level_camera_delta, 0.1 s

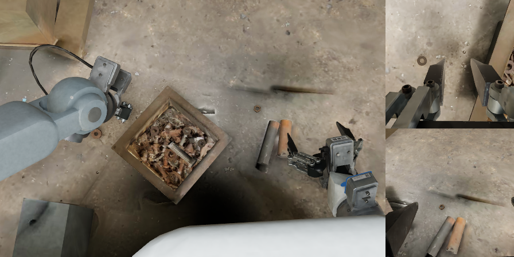R 241 958 219, -17 57 80, 98 -1 22, 101. L -161 1072 297, 11 96 27, 92 1 -40, 29. Camera 1189, 0 98 22, 100 0 0

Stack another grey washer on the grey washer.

L563496482498514500501
